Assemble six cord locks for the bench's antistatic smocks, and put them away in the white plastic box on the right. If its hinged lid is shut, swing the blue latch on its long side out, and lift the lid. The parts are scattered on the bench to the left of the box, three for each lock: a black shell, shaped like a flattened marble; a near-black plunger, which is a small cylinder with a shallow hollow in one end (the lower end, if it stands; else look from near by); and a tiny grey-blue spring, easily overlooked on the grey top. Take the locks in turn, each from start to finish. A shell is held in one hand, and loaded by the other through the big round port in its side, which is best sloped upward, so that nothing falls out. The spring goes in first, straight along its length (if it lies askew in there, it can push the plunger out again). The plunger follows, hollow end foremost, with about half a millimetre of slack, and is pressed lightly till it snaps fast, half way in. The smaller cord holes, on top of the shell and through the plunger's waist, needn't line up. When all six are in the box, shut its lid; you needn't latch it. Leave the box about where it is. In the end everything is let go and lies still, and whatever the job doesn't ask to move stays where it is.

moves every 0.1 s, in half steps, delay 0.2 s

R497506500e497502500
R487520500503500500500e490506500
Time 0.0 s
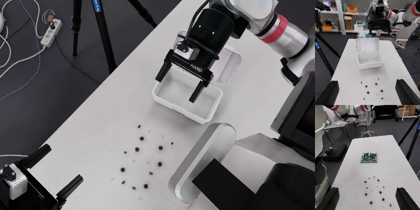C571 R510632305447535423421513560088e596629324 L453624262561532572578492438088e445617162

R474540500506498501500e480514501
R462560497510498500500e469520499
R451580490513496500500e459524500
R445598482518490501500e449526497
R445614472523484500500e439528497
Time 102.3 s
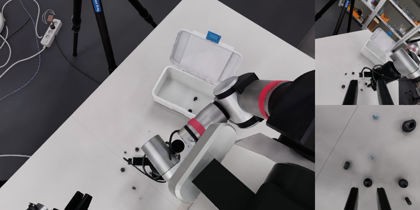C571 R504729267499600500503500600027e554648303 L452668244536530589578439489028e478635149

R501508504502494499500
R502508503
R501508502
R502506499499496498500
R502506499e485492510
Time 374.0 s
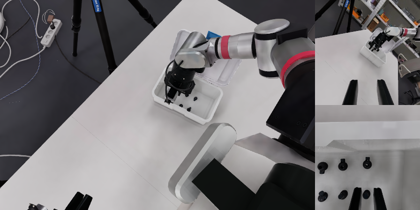C571 R520728341488597479412499548017e573628332 L452668244536529589578439489028e455609144

R505472503
R502480503
R502480503500500500540
R504476502500502500540
R502470503500502500530
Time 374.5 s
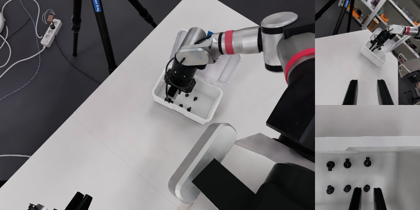C571 R520722340488597479412499547024e576624334 L452668244536529589578439489028e455609144

R502470503500500500511
R501470502
R501480502
R501480502
R502474503
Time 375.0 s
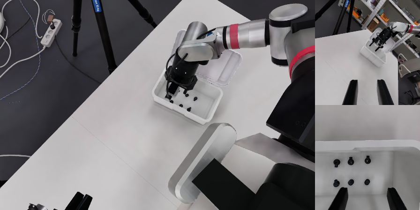C571 R520715340488597479412499548061e579620337 L452668244536529589578439489028e455609144

R502470503
R501470502
R501470502
R501480502
R501492502
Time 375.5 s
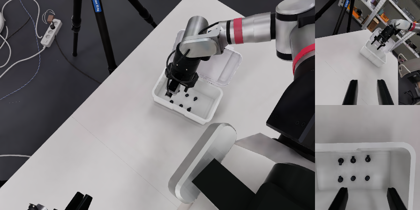C571 R520709340488597479412499548061e581616338 L452668244536529589578439489028e455609144

hold
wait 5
R507480512500500497500e504486505
R521428539498504494500e515450519
R534364565498506494500e530404528
R538318567499502493500e536374525
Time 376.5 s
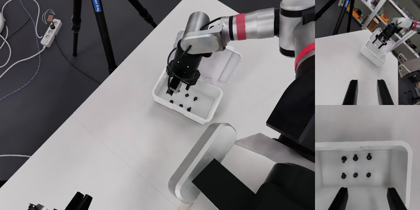C571 R522703342490597478413502549061e583611340 L452668244536529589578439489028e455609144

R542306546498498491500e536366513
R535330521498496494500e528384500
R523390507e521424494
R509456498e508470497
R503492498
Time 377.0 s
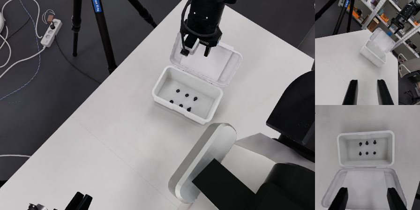C571 R532662353496597476413508549061e590585343 L452668244536529589578439489028e455609144

hold
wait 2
R502502506497500500500e498504501
R509504518496500501500e497508502
R518510532493500501500e497510502
R526514543490500503500e494512502
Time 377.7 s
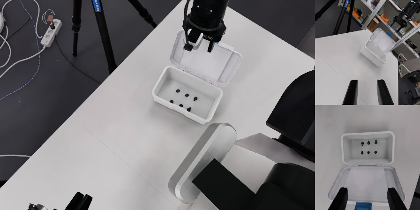C571 R533658354496597475413509548061e591582343 L452668244536529589578439489028e455609144

R534514552488502507500e494514502
R542512556489502509500e494514502
R545512556490502510500e494514502
R545510554493502513500e492516503
R544508549496502514500e494514502
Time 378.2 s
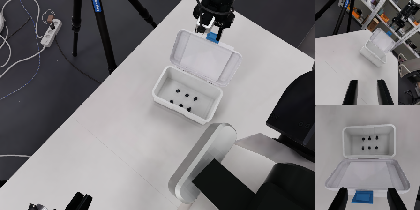C571 R542661366491594466412508547061e590584343 L452668244536529589578439489028e455609144

R540506540497502512500e492512503
R529504530497502510500e492510503
R516502518499502506500e494508502
R505502506e498504501
hold
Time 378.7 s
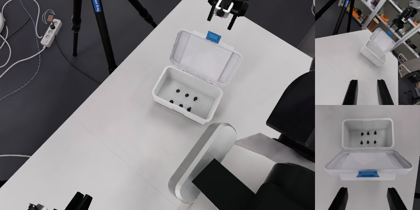C571 R552662377481591463412501548061e589587344 L452668244536529589578439489028e455609144

hold
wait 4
R497510492
R493520488
R493524485500498500500
R493524485
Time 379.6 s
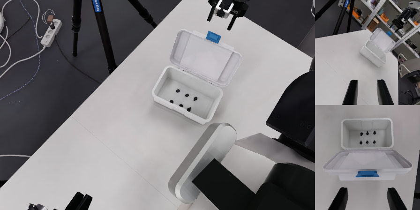C571 R551664376480591463412500548061e589588344 L452668244536529589578439489028e455609144

R493526485
R496520488499498498500
R497520490
R495524491e496496501
R494528489e496496501
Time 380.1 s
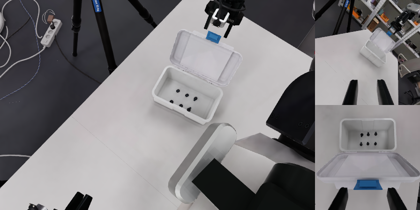C571 R550669373480591463412500547061e589589344 L452668244536529589578439489028e455609144

R498516494
R499506498501500502483
R500502500501500502483
R501500502502500499490
hold
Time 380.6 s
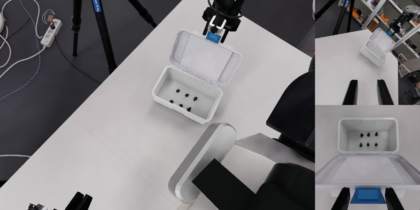C571 R549674371480590462411500546051e589590344 L452668244536529589578439489028e455609144

hold
hold
R497494492500500500506
R491488482
R489486476
R487486477
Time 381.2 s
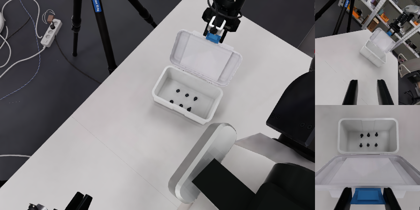C571 R548673370481591463411500546048e589589344 L452668244536529589578439489028e455609144

R487486477
R489488480
R489490480
R488490479
R486492476
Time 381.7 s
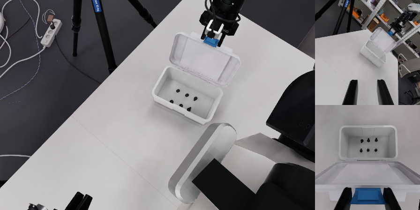C571 R545670364481591463411500546048e592583343 L452668244536529589578439489028e455609144

R487492474
R486492473
R486492473
R491494482
R491498482
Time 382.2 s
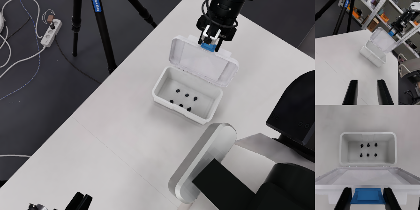C571 R542668358481591463411500546048e593580342 L452668244536529589578439489028e455609144

R487500477
R486498473
R488498472
R488500472
R488500472
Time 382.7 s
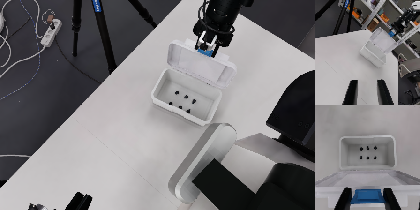C571 R539668353480591463411500547048e594578342 L452668244536529589578439489028e455609144

R491500479
R490502477
R489504476
R488506472
R486508473
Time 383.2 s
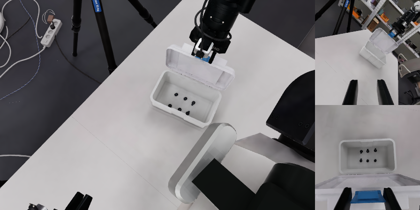C571 R536668346480591463412500547049e594577341 L452668244536529589578439489028e455609144

R486508473
R485508471
R487508477
R488510479
R487512477
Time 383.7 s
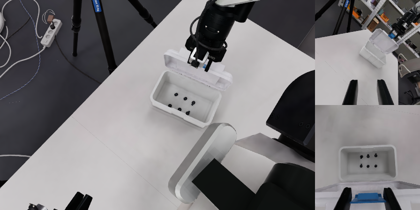C571 R533669340481591463412500547049e594577342 L452668244536529589578439489028e455609144

R486514476
R486514476
R486514476
R486514476
R489512480
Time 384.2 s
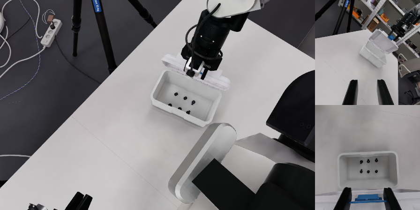C571 R530671335481591463411500546049e593579342 L452668244536529589578439489028e455609144

R491514482
R489516480
R487518477
R487518477
R488518479
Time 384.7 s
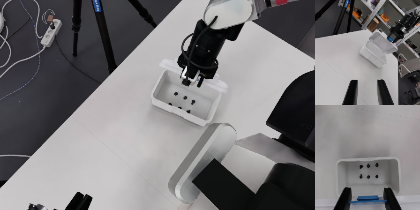C571 R527675329481591463411500546049e592582343 L452668244536529589578439489028e455609144

R488518479
R489514483
R490516485
R489520483503500500500
R489522480
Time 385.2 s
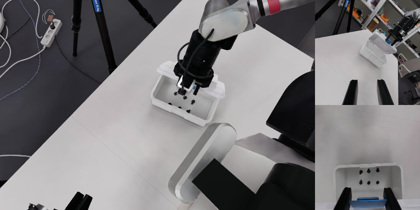C571 R525679324481591463411500546049e590587343 L452668244536529589578439489028e455609144

R489522480
R491522482
R492516486
R493518488509500495500
R493524488514500492500
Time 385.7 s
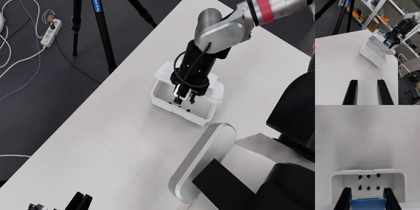C571 R522684320481591464411500546049e588592344 L452668244536529589578439489028e455609144

R494524482514498492500
R493524485517498492500
R496518488511498494500
R495518491511498494500
R494522489514500492500
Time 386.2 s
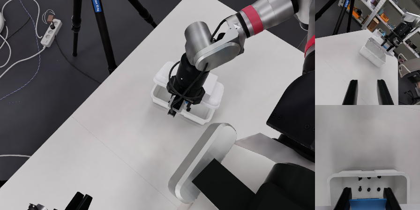C571 R521689317486596475412500547049e583597344 L452668244536529589578439489028e455609144

R494526487515498493500
R494526487515498493500
R496518488511500494500
R495520491511500494500
R495524491514500492500
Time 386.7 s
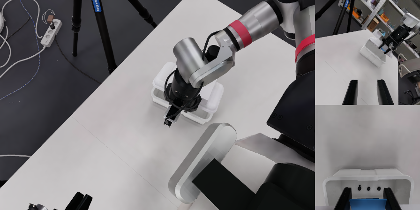C571 R519695315493599487412499547048e577604344 L452668244536529589578439489028e455609144

R496526488514498492500
R495526491514498492500
R497520492511500494500
R497518492509500495500
R498518494511500494500
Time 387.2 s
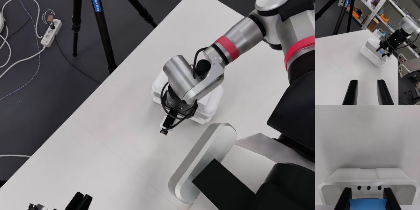C571 R519701313499600499411500546048e570612342 L452668244536529589578439489028e455609144

R496518495511500494500e466510496
R496518495509500495500e468504498
R498516497508498497500
R498514497508498497500
R499510498508500497500
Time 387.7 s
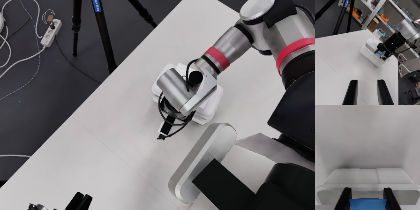C571 R518706312504600508412500547048e563616340 L452668244536529589578439489028e455609144

R499510498505500496500
R499510498505500496500e474494500
R499508498e470490501
R497508500504500499500
R497508500504500499500
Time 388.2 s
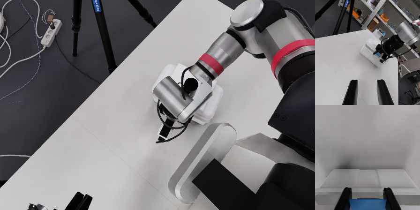C571 R518709312507599513411500547048e559618338 L452668244536529589578439489028e455609144

R499506498504500499500
R499506498503498498500e476494499
R499508498503498498500e472492500
R497506500504500499500
R496506498504500499500
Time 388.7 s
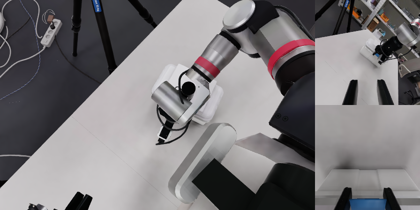C571 R518711312508598516411500546048e555617338 L452668244536529589578439489028e455609144

R496506498503500498500
R496506498503500498500
R499506498504500499500e472492497
R499506498504500499500e470488498
hold
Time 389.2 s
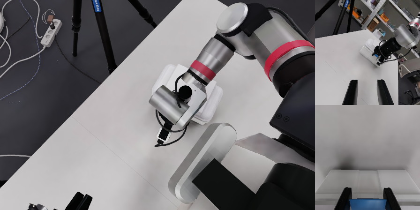C571 R518712312510597520412500547048e552618337 L452668244536529589578439489028e455609144

hold
hold
hold
hold
R499500498500500500515
R499500498500498500515
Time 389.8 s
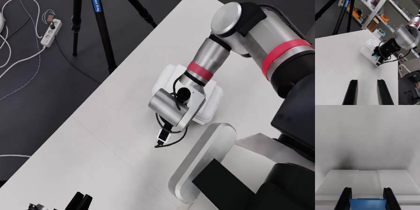C571 R518713312511597521412500547048e548616337 L452668244536529589578439489028e455609144

R500500500500500500510
hold
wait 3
R502488499
R500476497
R499470498
